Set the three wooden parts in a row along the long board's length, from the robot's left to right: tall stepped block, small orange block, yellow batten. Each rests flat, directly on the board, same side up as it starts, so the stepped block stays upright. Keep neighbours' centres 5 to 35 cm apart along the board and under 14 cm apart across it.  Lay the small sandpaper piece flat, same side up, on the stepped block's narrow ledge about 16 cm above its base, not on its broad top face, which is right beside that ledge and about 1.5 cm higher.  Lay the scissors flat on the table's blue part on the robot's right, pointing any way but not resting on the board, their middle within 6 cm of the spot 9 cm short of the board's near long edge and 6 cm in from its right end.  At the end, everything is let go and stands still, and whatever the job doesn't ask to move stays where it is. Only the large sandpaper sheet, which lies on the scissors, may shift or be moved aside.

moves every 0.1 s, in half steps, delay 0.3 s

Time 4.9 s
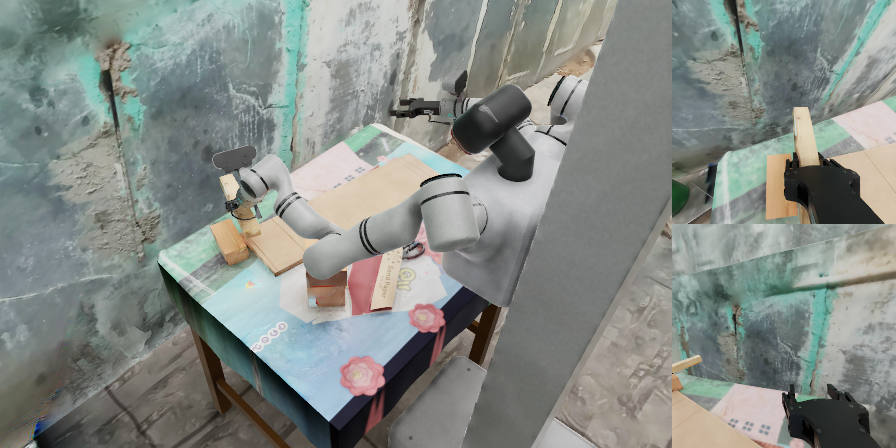C543 R543713609416527546549502587064e629703522 L437729518471575559590500543038e497685435

L557490545500514500490
L559494543498516500490
L559494543498518500490
L563498539498518498490
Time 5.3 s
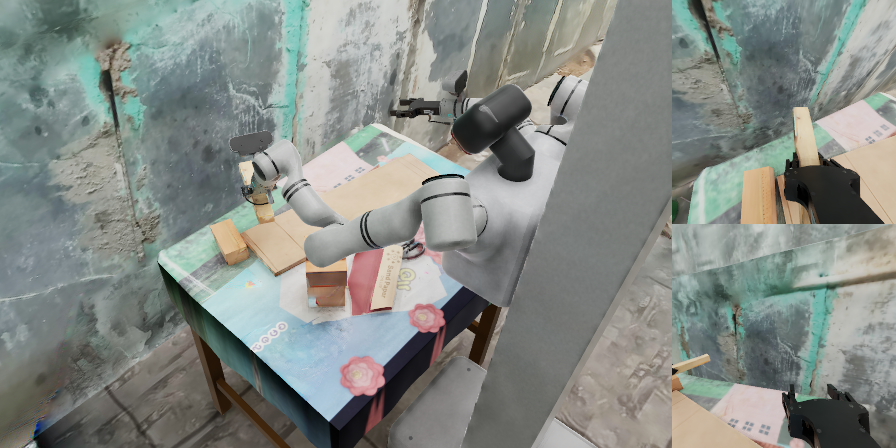C543 R543713609416527546549502587064e629703522 L447726527477576561594501535038e498684440

L567500537498518498490
L567504533498520500490
L566504531498520500490
L568508527498520498490
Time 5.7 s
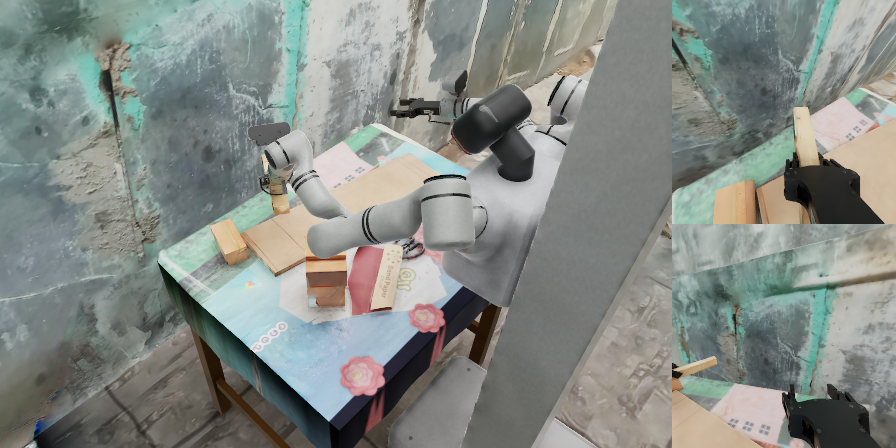C543 R543713609416527546549502587064e629703522 L457726534483577562597501525038e500683444

L568510525498520498490
L568514521498520500490
L570514521498522500490e502500502
L570516521498520498490e498498502
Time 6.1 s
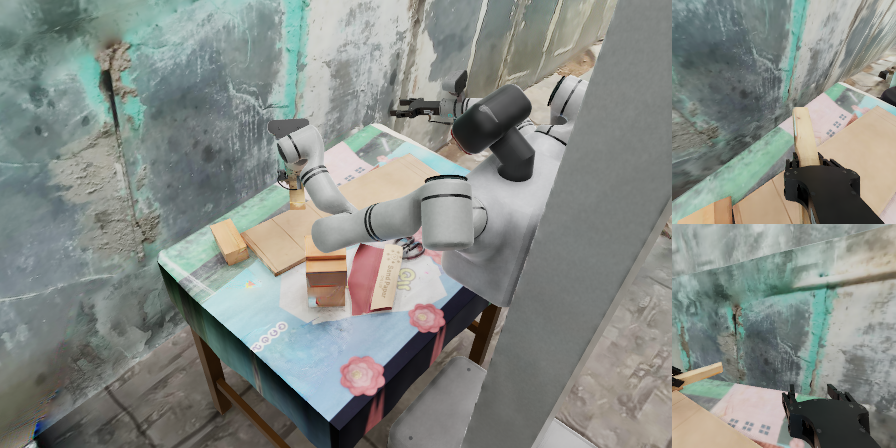C543 R543713609416527546549502587064e629703522 L472727541493578562600501510038e502683447

L562512519498518498490
L562512519498518500490
L570514523500518500490
L570516523500516498490
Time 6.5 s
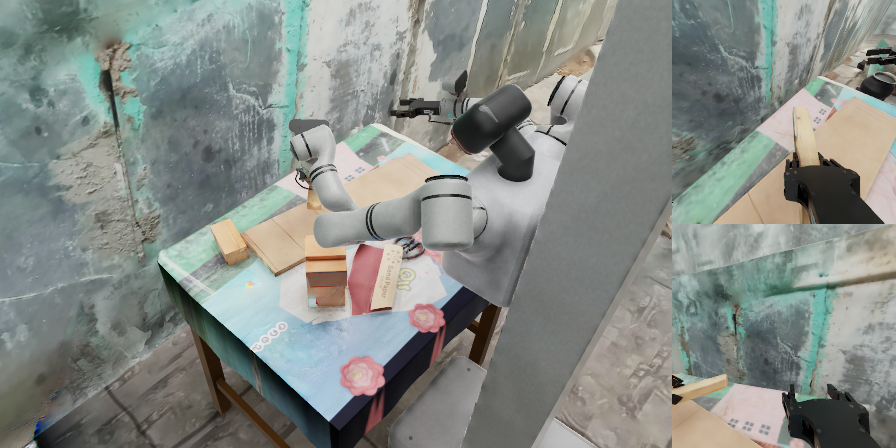C543 R543713609416527546549502587064e629703522 L486731544502579561600501495038e504684449

L568516523498516498490e506494514
L566516523498514500490e502492514
L562512525500512500490
L562514527500510500490
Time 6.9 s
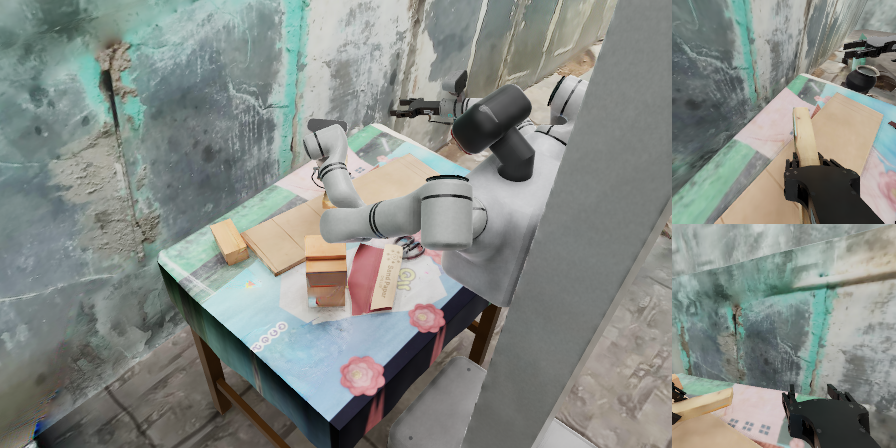C543 R543713609416527546549502587064e629703522 L497734547509580559599500485038e507684451

L566518527500508500490
L564520529
L560520529e510494516
L538510519e496488508
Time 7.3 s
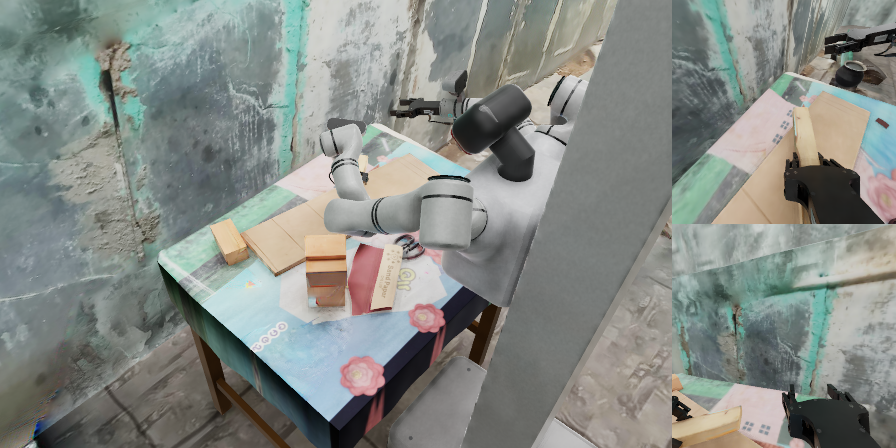C543 R543713609416527546549502587064e629703522 L510738552514581557597500476038e509683455

L524506516
L520512516
L524510512
L516514510e494490504
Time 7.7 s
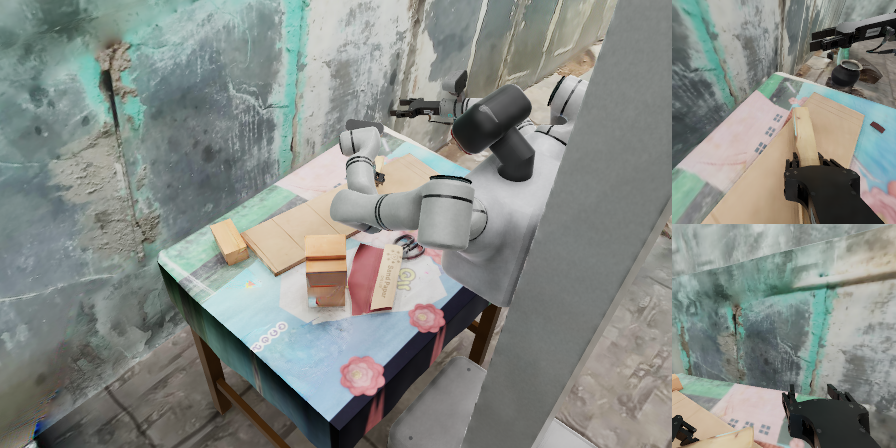C543 R543713609416527546549502587064e629703522 L522742557515581557597500474038e512682458

L510518508e488490502
L506516506
L502510506
L504512502
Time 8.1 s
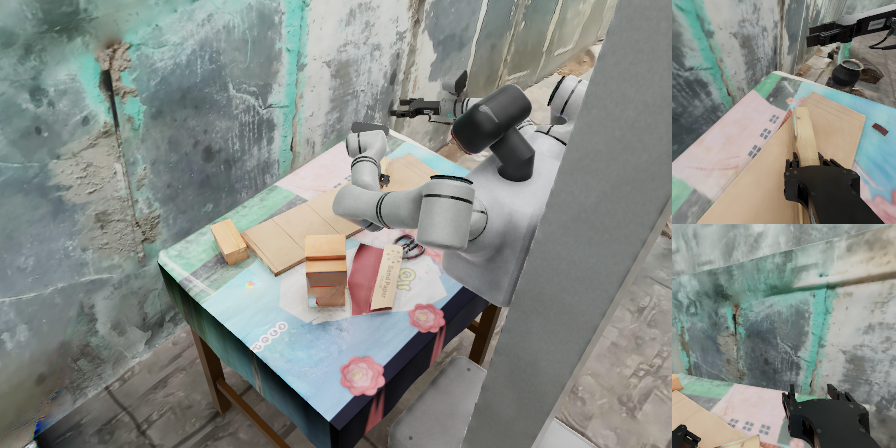C543 R543713609416527546549502587064e629703522 L526746558515581557597500474038e513682459

L502510502
L502512502e486490500
L500512502e484486500
L494506504
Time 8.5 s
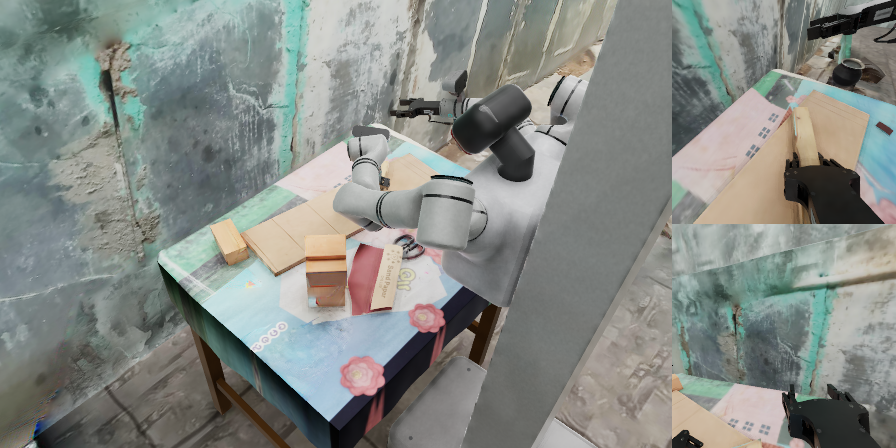C543 R543713609416527546549502587064e629703522 L526748559515581557597500475038e513682459

L496502504
L500500500500500500514
L500500500500500500514
L500500500500500500512
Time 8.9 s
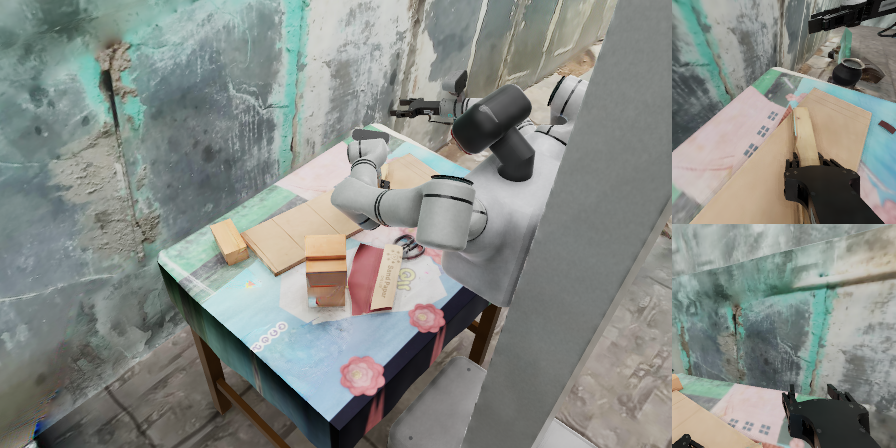C543 R543713609416527546549502587064e629703522 L526751559515581557597500475038e511680460

hold
hold
hold
hold
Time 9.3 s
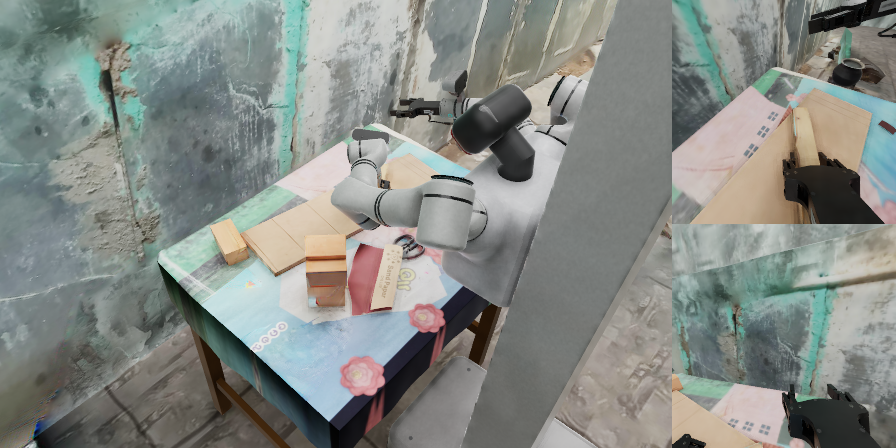C543 R543713609416527546549502587064e629703522 L526751559515581557597500475050e511680460

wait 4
L500478500500500500513
L500454500500500500513
L478442494502498500509
L458444487502496500500
L440456479500492500500e454476477
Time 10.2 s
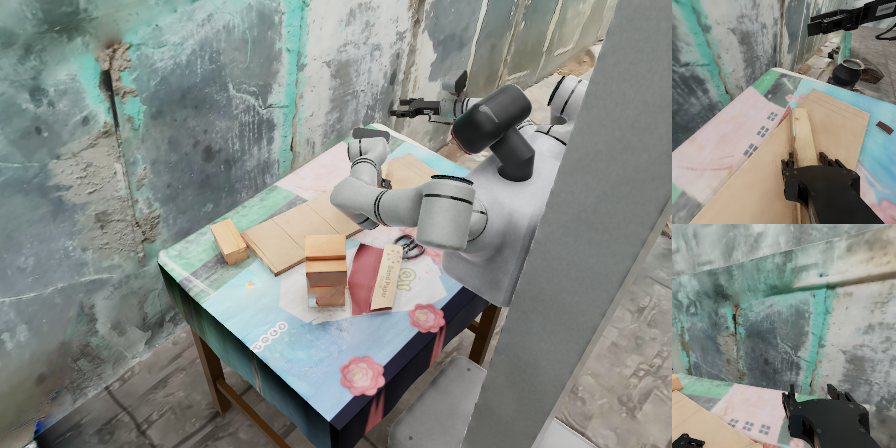C543 R543713609416527546549502587064e629703522 L527748559515581557597499475058e510679459

L436462477500492500500e454476475
L454478485
L454480483500494500500
L450474479500494498500
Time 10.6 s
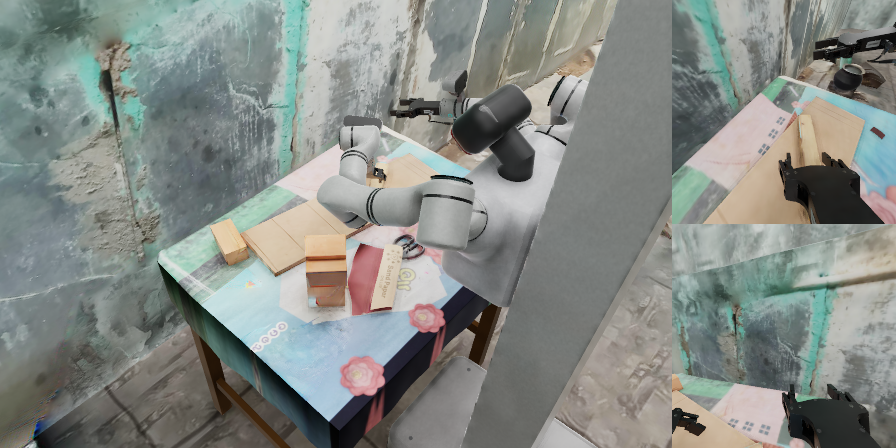C543 R543713609416527546549502587064e629703522 L519738556514580558597499478063e503676456

L456482485500494500500
L458484483502494500500
L450480477502492498500
L432478469500488498500
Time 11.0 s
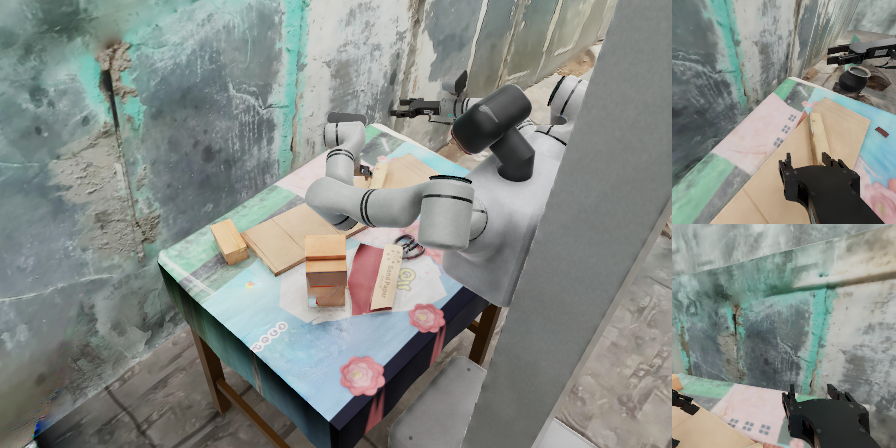C543 R543713609416527546549502587064e629703522 L509733553512580559598499482063e498674452

L434480469500490498500
L436484469502490498500
L435486467502488498500
L437490465502488498500
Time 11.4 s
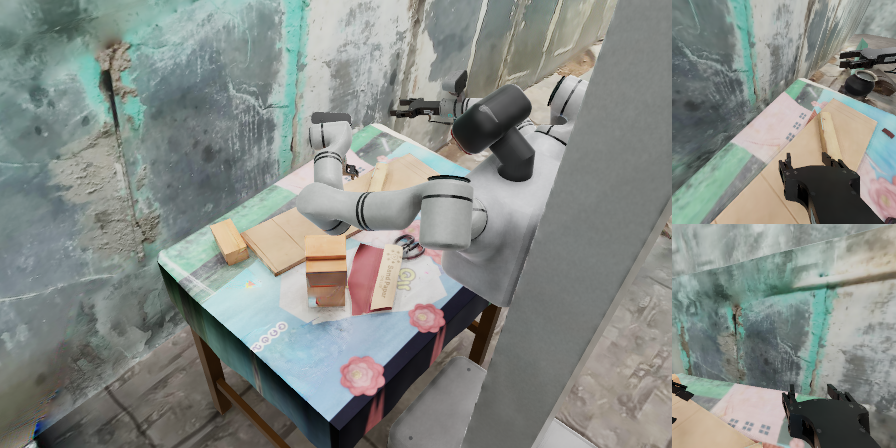C543 R543713609416527546549502587064e629703522 L499729548509579560599498487063e494673447

L437492465502488498500
L437496463500486498500
L439496463500486498500
L441500463502486498500
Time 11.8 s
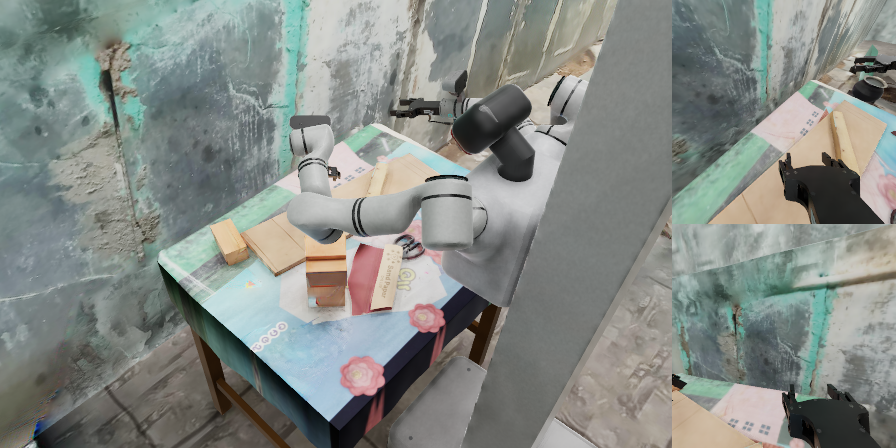C543 R543713609416527546549502587064e629703522 L488727543506578562600497494063e490672441

L439502461502486498500
L439506461502486498500
L441506463502484498500e500514470
L441508461502484498500e502514472
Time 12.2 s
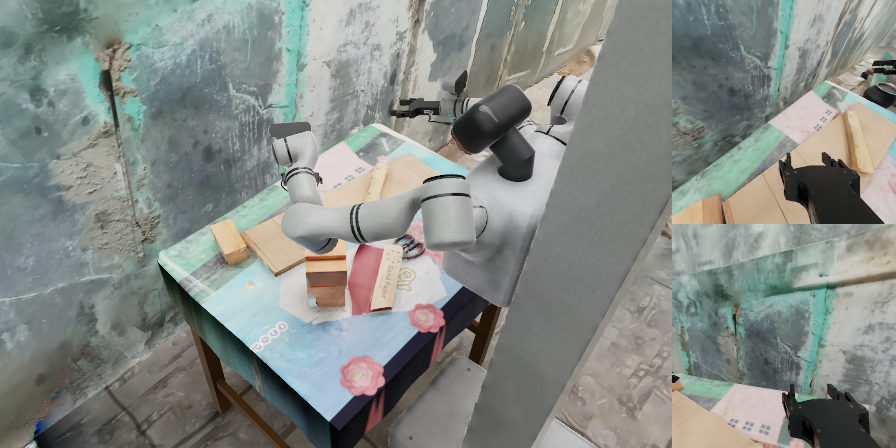C543 R543713609416527546549502587064e629703522 L475727535501578563600495505063e488672433

L443512459502486498500
L443512459502484496500
L441510461502484496500
L443510461502484498500
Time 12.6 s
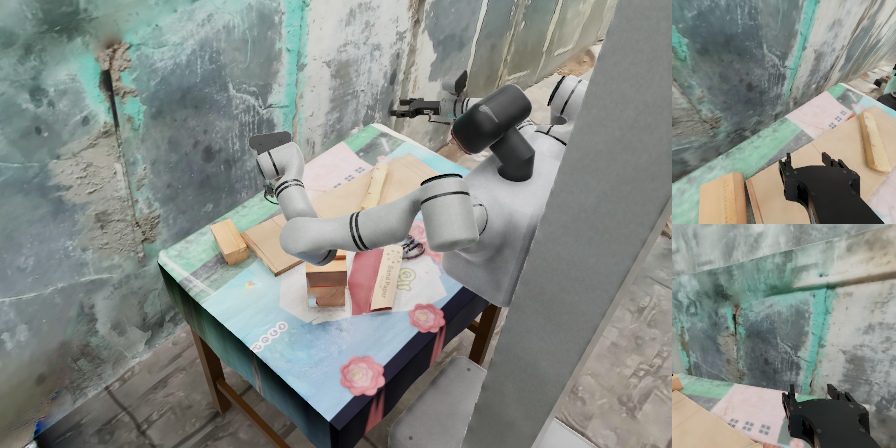C543 R543713609416527546549502587064e629703522 L464728528496577564599494514063e487674428

L443510461502484498500
L443512461502484498500
L441510461502484498500
L443512463502484498500
